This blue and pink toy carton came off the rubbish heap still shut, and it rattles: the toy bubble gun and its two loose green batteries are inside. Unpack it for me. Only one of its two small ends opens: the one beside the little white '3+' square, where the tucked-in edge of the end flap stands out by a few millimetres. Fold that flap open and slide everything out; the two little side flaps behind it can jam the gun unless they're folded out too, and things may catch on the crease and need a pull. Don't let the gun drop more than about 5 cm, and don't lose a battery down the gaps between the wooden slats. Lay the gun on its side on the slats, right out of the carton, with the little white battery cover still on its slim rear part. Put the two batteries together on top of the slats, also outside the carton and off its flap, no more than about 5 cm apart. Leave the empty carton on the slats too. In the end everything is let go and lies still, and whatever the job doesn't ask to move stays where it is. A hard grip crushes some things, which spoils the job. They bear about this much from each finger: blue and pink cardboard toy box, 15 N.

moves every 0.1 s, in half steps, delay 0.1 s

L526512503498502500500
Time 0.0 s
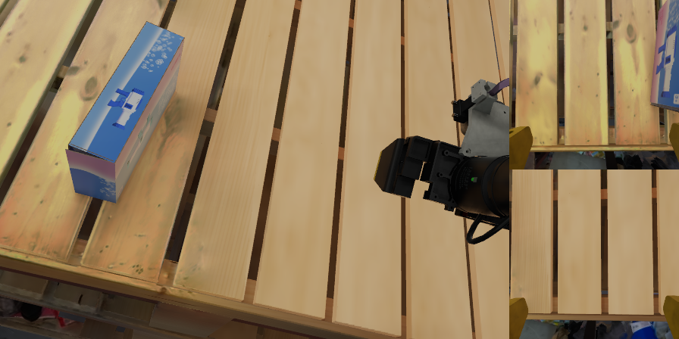C559 R585606309504589546599502486094 L440604331508588548599499485094

L555524508494504501500
L571534511492506501500
L574536515492502501500
L568538519492496503500
L567536521492496503500
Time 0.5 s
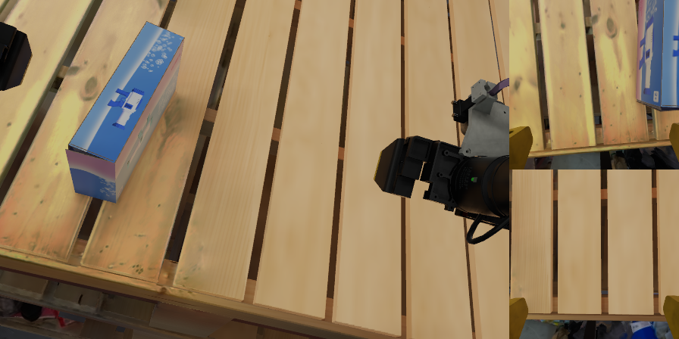C559 R585606309504589546599502486094 L453609332511590543597499477094

L569536521492496501500
L569538521494494501500
L568536517494496501500
L570538517494496503500
L570536519492496503500
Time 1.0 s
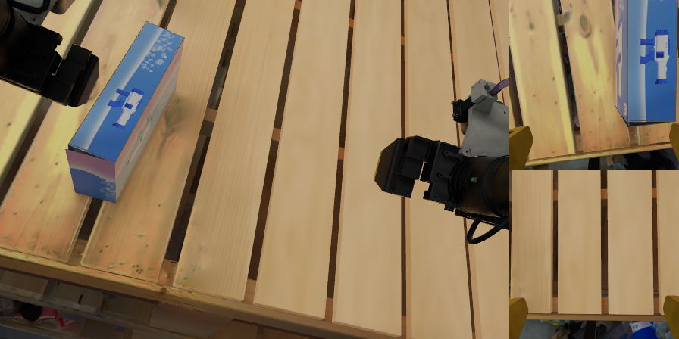C559 R585606309504589546599502486094 L470617334511593536596499473094

L566534519494496503500
L546520517498494500500
L538508516502494500500
L532502515502494500500
L536504514
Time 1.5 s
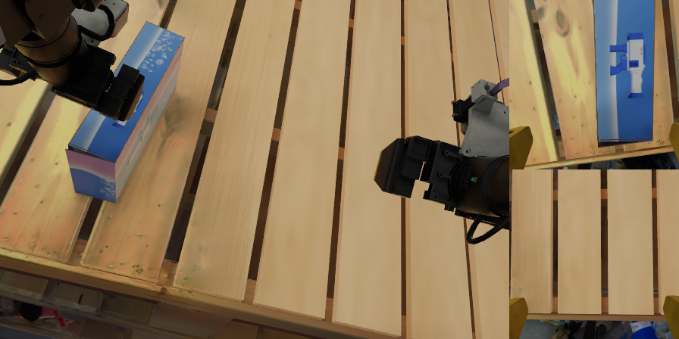C559 R585606309504589546599502486094 L481623336510594531596499472094

L531508513500498500500
L525506509
L521502510500498500500
L519500510
L519500510
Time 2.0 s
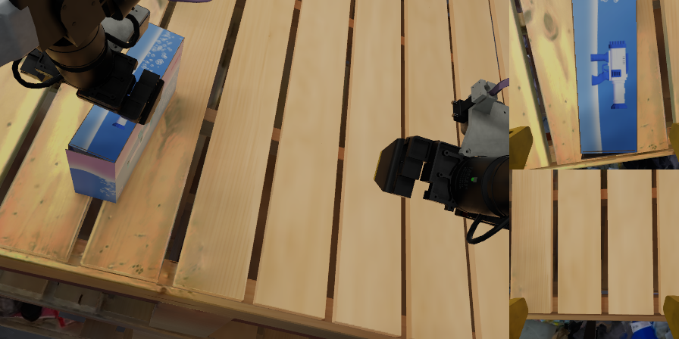C559 R585606309504589546599502486094 L485626337510595530596499471094

L519504508
L519502508500498500500
L513500507
L507496507
L504496504
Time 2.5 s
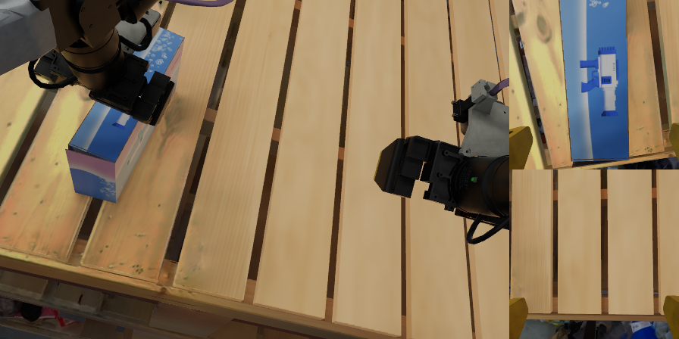C559 R585606309504589546599502486094 L488627338510595529595499470094

L504494504
L504496504
L502496504
hold
hold
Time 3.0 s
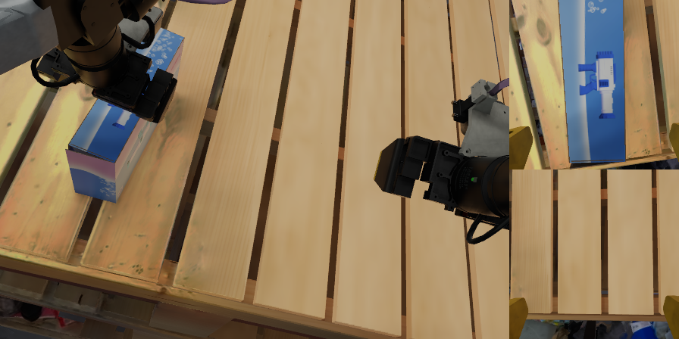C559 R585606309504589546599502486094 L489626338511595530596498471094

L498502498
L498502498
hold
L499528510490500505500
L502556522481500506500
L502556522481500506500
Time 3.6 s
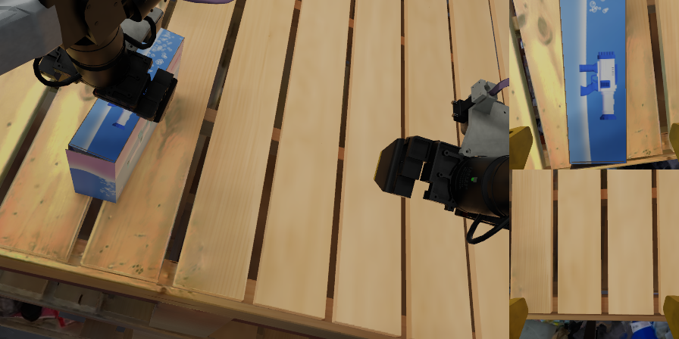C559 R585606309504589546599502486094 L489628339509595528596499472094

L502564520480500504500
L498552518484500502500
L500544516488500499500
L502544516492502497500
L503538514496502496500
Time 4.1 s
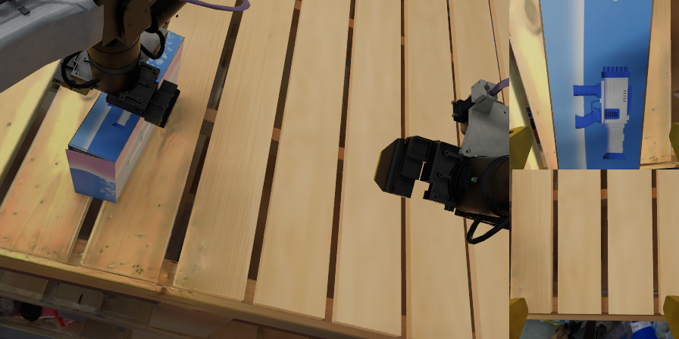C559 R585606309504589546599502486094 L490640343503598517596502473094

L503536510498504496500
L499540506496504496500
L498540504496502496500
L498530504496502496500
L498526504
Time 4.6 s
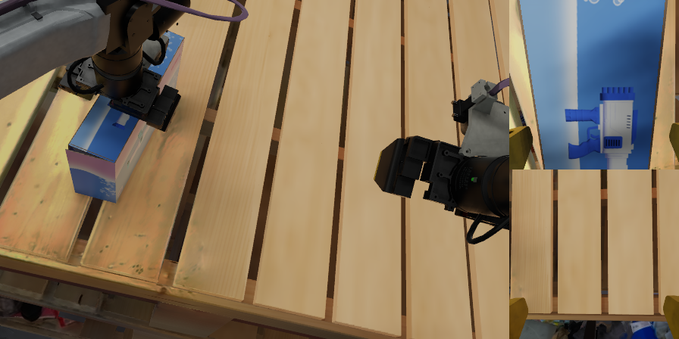C559 R585606309504589546599502486094 L490645344504598517596501473094

L498526504
L496532502
L496534500494502499500
L496528500494502499495
L496520498496502498495
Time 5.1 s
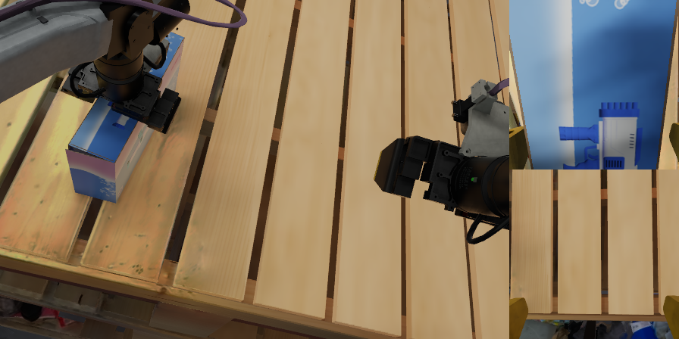C559 R585606309504589546599502486094 L491648345504598517596501473093

L494516499
L494514497
L494512497
L494510497
L494508497496502498495
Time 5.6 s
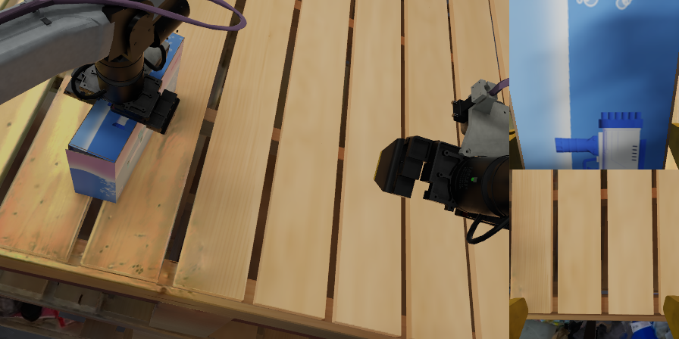C559 R585606309504589546599502486094 L491649345504599517596500473090

L498504498498502498495
L500502498498502498495
L502500498500502498495
L500498500500500500495
L500498500
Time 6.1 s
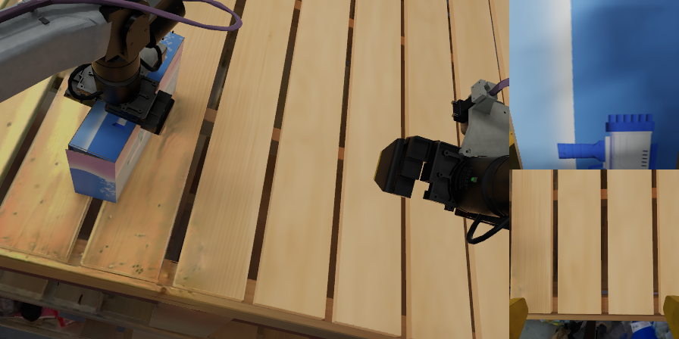C559 R585606309504589546599502486094 L490650345505599515596499472082

hold
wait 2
L500498500500500500495
L500498500500500500495
L500498500500500500495
hold
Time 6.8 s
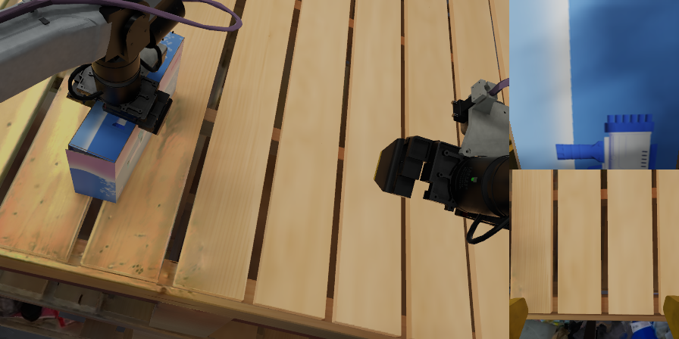C559 R585606309504589546599502486094 L490650345505599515596499472075

hold
hold
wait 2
L500498502502500500495
L500498502502500500495
hold
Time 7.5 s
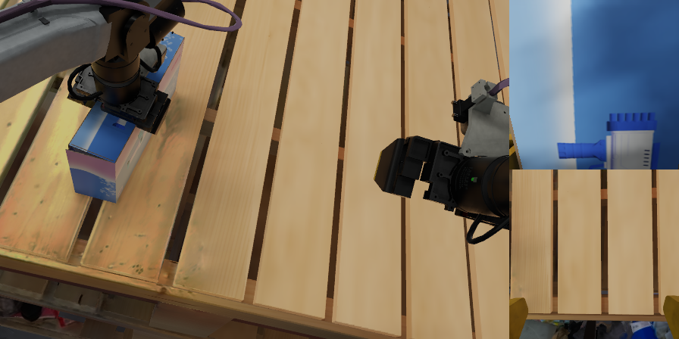C559 R585606309504589546599502486094 L490650345505599515596500472070

hold
hold
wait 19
L500498498500500500495
L500498498498500500495
L500500498498500500495
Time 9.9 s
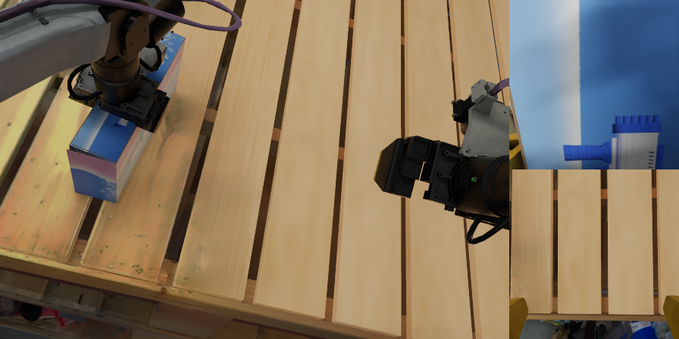C559 R585606309504589546599502486094 L490650345505599516596499472068

L500500498498500500495
L500498498498500500495
L502480502502500498508
L505460506504500498500
L525450506508512503500
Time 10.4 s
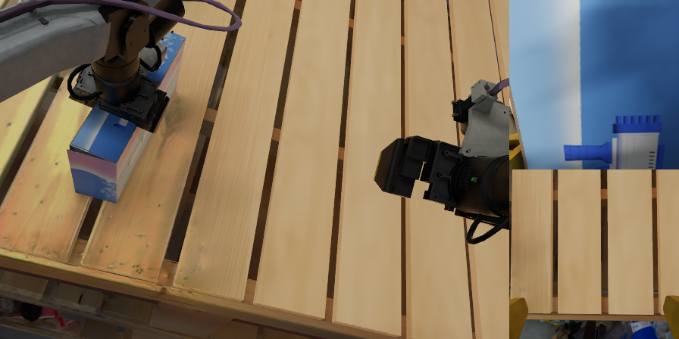C559 R585606309504589546599502486094 L490650345505599515596499472068

L545444507513526511500
L561454508516538518500
L567476503513544525500
L558496500511546531500
L548504501513544533500
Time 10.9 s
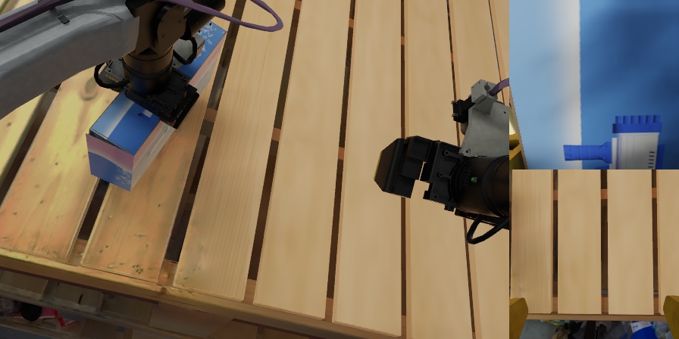C559 R585606309504589546599502486094 L501640345505597522589505455068

L546502501517544532500
L549496503521544530500
L553494505525546528500
L553496505527546527500
L551498505529546525500
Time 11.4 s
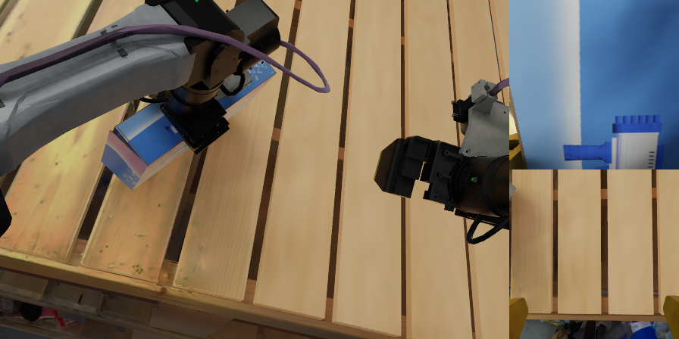C559 R585606309504589546599502486094 L512639340498596529570522432068

L555498508532544523500
L553498509534544519500
L551502505536544518500
L546502501536544516500
L549486503539544510500
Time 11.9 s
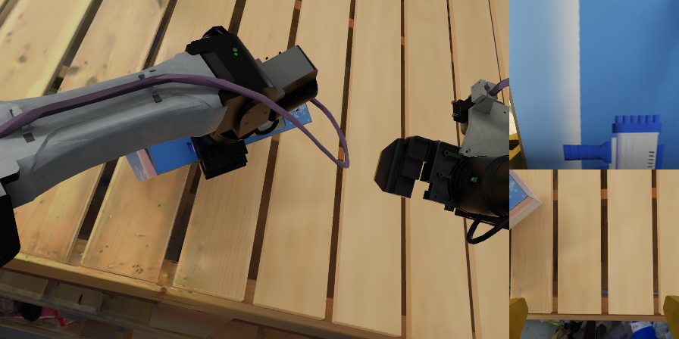C559 R585606309504589546599502486094 L522642335497591540543538418068

L549470505545544503500
L549456507548544497500
L549454507550544493500
L551456507547544491500
L551460509547544489500
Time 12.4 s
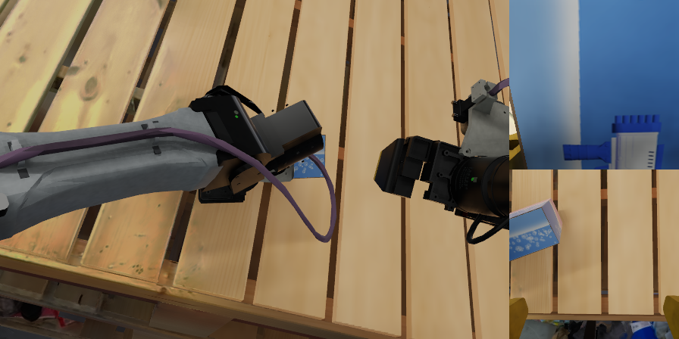C559 R585606309504589546599502486094 L528646329506585553513552415068

L551460509549544487500
L549458511549542483500
L551454511548542479500
L554448513550542475500
L556446512549544473500
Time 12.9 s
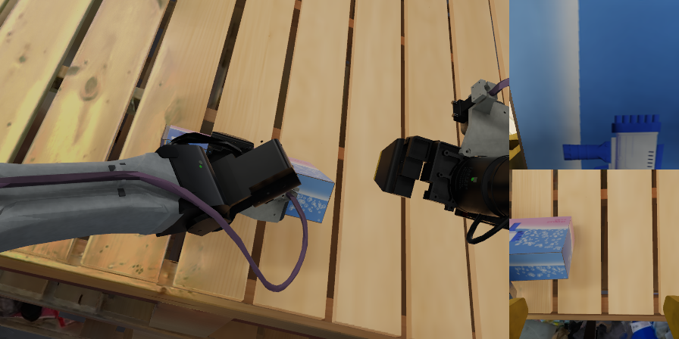C559 R585606309504589546599502486094 L531650325523576561488565425068

L556446512547546469500
L557444510545548465500
L556444512543548463500
L555444510543550463500
L550444517542550461500
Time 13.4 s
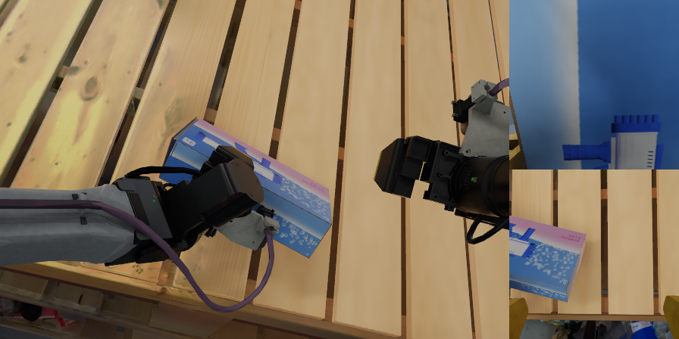C559 R585606309504589546599502486094 L534654323548562562471578445068

L546444517542550460500
L546448513540552460500
L545452509540554460500
L543456508535540464500
L539464506529528469500
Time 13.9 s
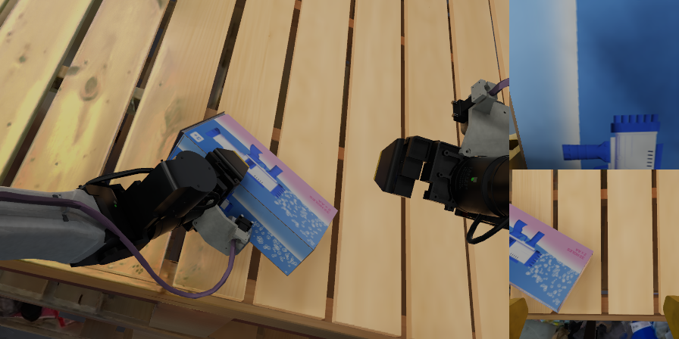C559 R585606309504589546599502486094 L534657324567550555467586462068

L532466503523516473500
L526472503518512476500
L521478506516506478500
L519480506512504479500
L515484507512504481500
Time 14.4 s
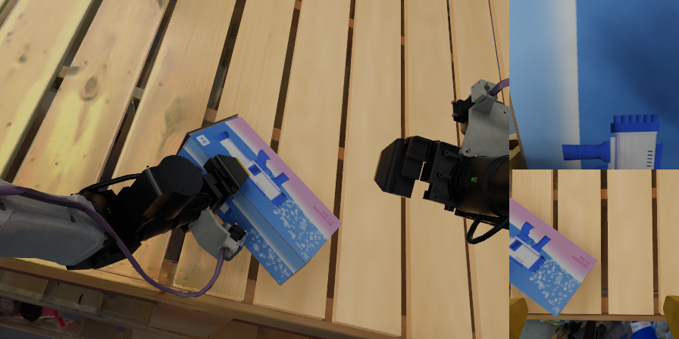C559 R585606309504589546599502486094 L536659323574543551468590470068

L513488505510502483500
L513490505509502485500
L511494505509502487500
L511494505507502489500
L511492505507502489500
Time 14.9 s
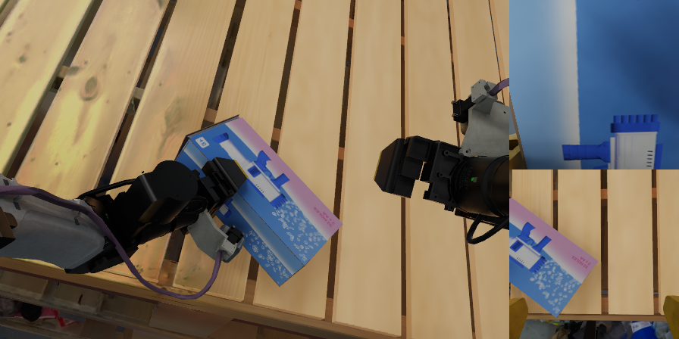C559 R585606309504589546599502486094 L536660323575540552471591472068

L511492505505502491500
L510492503505502491500
L510492503505502491500
L510492503505502491500
L508490503505502491500
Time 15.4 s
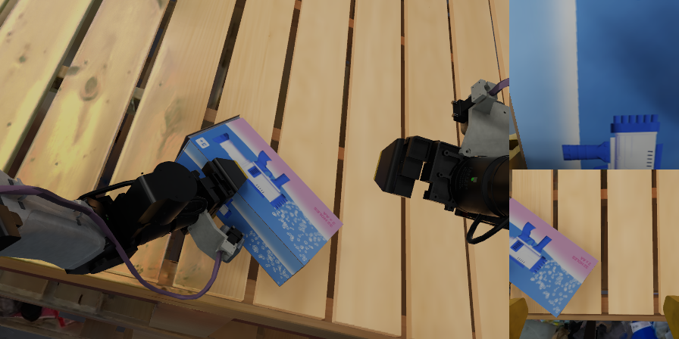C559 R585606309504589546599502486094 L536660323576539552472592472068

L506490503505502491500
L506488501503502494500
L504488502503500494500
L504486502
L502486504
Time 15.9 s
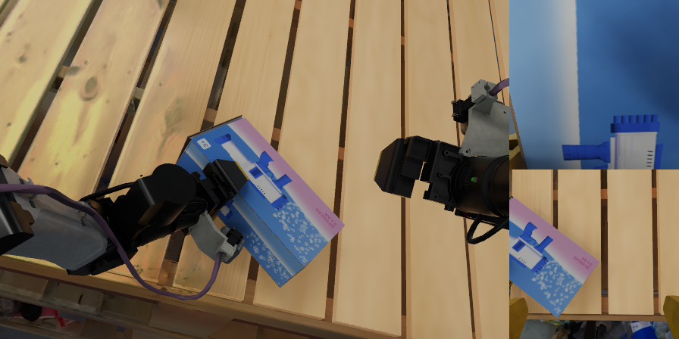C559 R585606309504589546599502486094 L537660323577537552473592474068

L504486504
L502488504
L502490504
L502492502
L500496502
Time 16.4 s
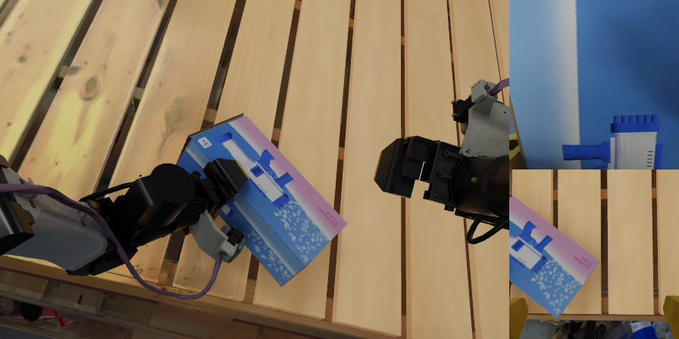C559 R585606309504589546599502486094 L537659323578536552474593474068

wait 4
L500506502
L500512502
L500516500
L498522500
L498518500
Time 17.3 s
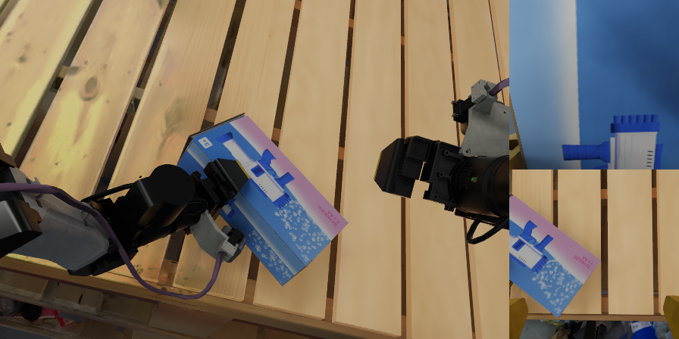C559 R585606309504589546599502486094 L537660323578535552475594475068

L498514498
L498510498498500500514
L496510498498500502512
L496514498496500504521
L494520497497500506514
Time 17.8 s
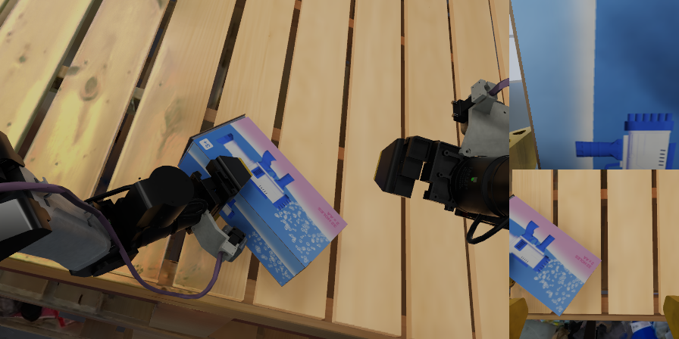C559 R585606309504589546599502486094 L538659324579532553477594476083

L494522497495500507508
L494522497495500507500
L494522497495500507500
L494522497495500507500
L487528489484500518500
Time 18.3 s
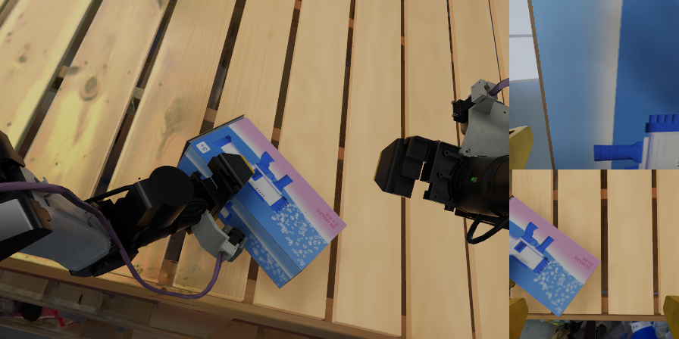C559 R585606309504589546599502486094 L538660324579532553477594476093

L480530482475500527500
L473524475471500531500
L471514469471500529500
L466508461472500525500
L463502456476500523500
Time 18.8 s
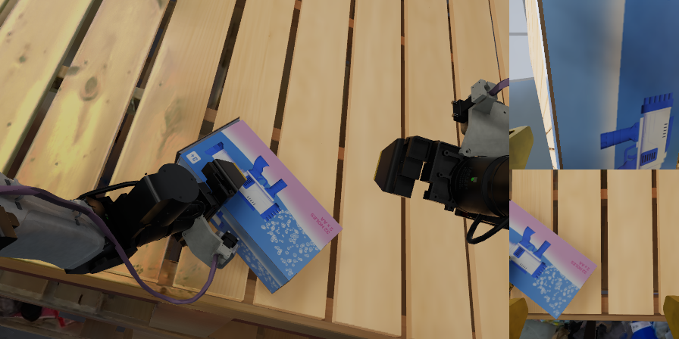C559 R585606309504589546599502486094 L533665321572551548464586463093

L466476461471490513500
L467454471466480505500
L471446477462472504500
L472444485460466502500
L471452489458462502500
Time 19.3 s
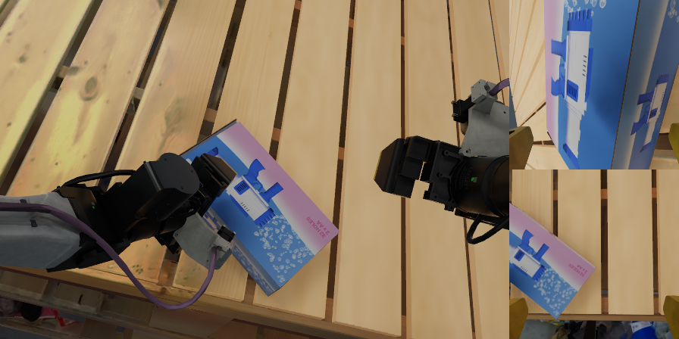C559 R585606309504589546599502486094 L528658317566560545466577446093

L467460489456460504500
L467470495456460504500
L468472499456458504500
R487508507498500504493 L468476505456458502495
R475516515497500508493 L469478507458458502495
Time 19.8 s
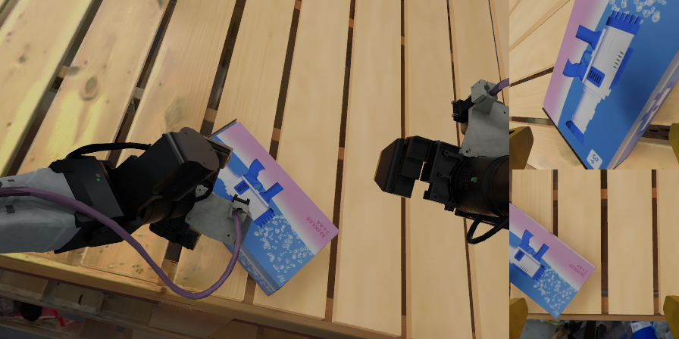C559 R585606309504589546599502486093 L527649317558569542483561423093

R464524522495500513488 L467484515458458502495
R462528526494502517492 L468494517456458504495
R461528528494504519489 L470504517454460505495
R461526528496504519492 L473506513452460505495
R457526529496504519488 L475504511454462503495
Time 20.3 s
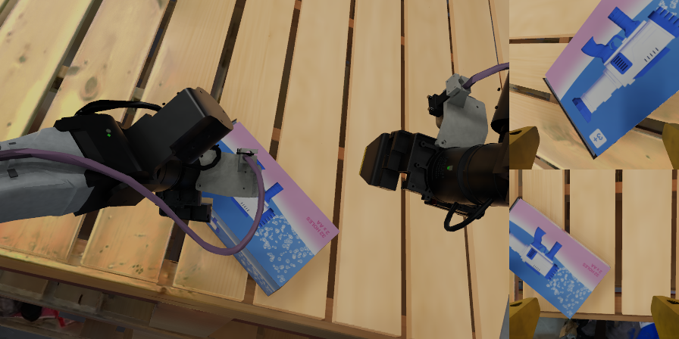C559 R578610312497591542599509487073 L524644324549578540510540409083

R457526529496504519492 L477502510454462501495
R457526531496504521489 L477500510454462501495
R457526529496504521493 L477500510454462501495
R457526529496504521489 L479500508454464501495
R455526529496502519492 L477500506454464501495
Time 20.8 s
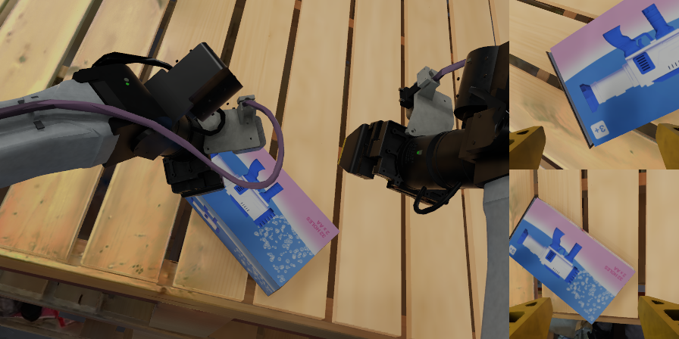C559 R571615316490591539598517485058 L522642330544584533533520407075

R455526529496502519488 L477500506452464501495
R455528529496502521492 L479500506452464501495
R456526527496504519489 L478500502454466501495
R462522524496504519492 L479500496458470502495
R466518522498502516500 L479502490462474502495
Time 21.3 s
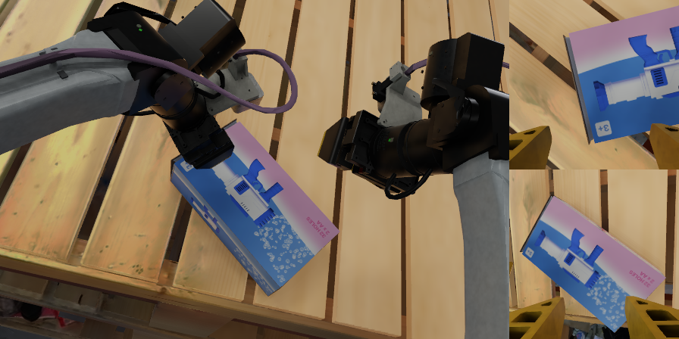C559 R564620321482591536595525484040 L521640337541588523554497416067

R476512517499502512500 L482502486472484503495
R477512512497502510493 L484502486474488505495
R477510512497500510493 L487502487476490504495
R477514512497500510500 L487500493478488504495
R477514512497500510500 L485500493478488504495
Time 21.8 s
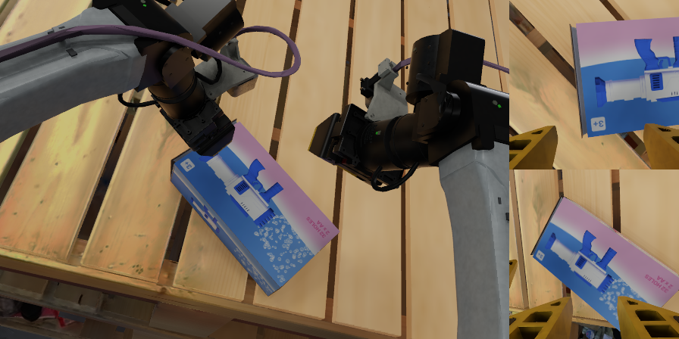C559 R560622323478591536594530483031 L520640338540590516564485424058

R477514512497500510500 L483500494478488504495
R481512510497500508500 L487500491480490504495
R485510508497500506500 L487502487484494504495
R488508505 L488502483486498505495
R490506503 L488502483490500505495
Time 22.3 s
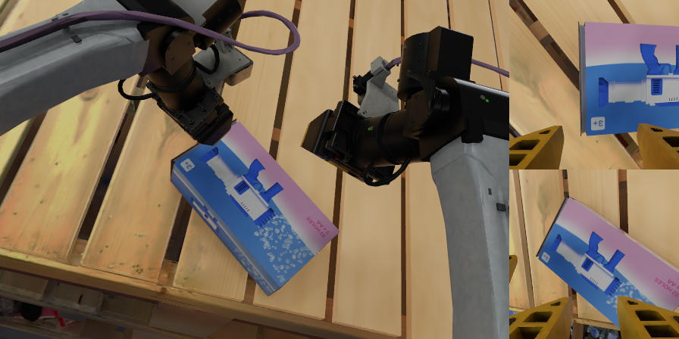C559 R558623325475590535593532482031 L519640340540591513569480431049

R490506503 L488502485490502505500
R490504503 L490502485492502505500
R492504503 L491500489494502505500
R496504500 L493500493
R498502500 L496502496
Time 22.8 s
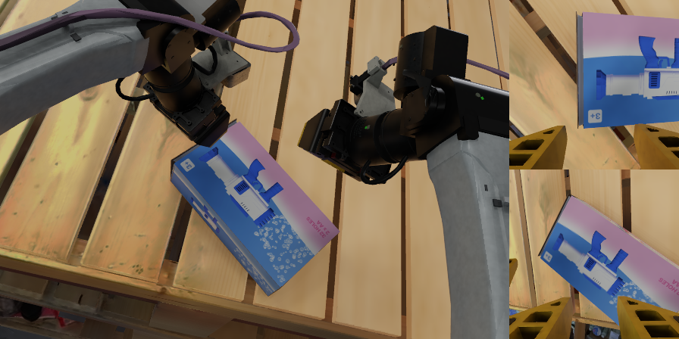C559 R557624325474590534592534482031 L518640338538592510570478432046

hold
hold
hold
hold
hold
R500506504498500504500 L512528501
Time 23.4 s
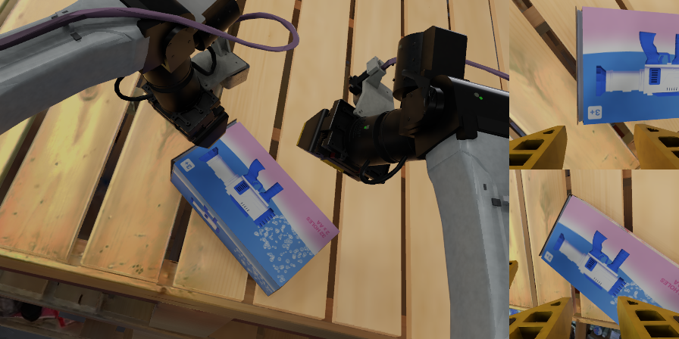C559 R557624325473590534592534482031 L518640338537592509570478432046

R503512510497500510500 L524554502500502500500
R503514510497500510500 L526560499
R505520514495500515495 L530576499
R507520513495502515495 L538578498502504498500
R507514513497500512500 L536558498
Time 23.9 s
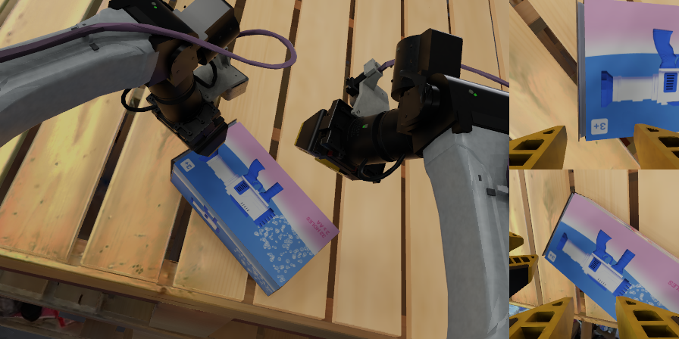C559 R557626326468589532590539481027 L520649339537593507569478431046

R505516514497500514500 L528552499
R505516514498498516500 L518542500
R508520517496500519500 L510540495502498500500
R506524517494498521500 L505538491498498502500
R506524517494498521494 L501534488496498504500
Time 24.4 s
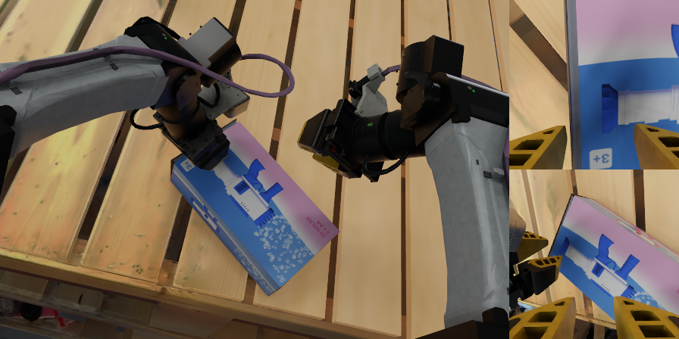C559 R558631329460587529585547477026 L522658339537593507568478430046

R504520518496498521494 L496534484495498507500
R504516518498498520495 L495528486495498507500
R504514520498498522500 L495522488496498504500
R504516520498498522500 L491516495494498501500
R506516519498498522500 L488514501492498497500
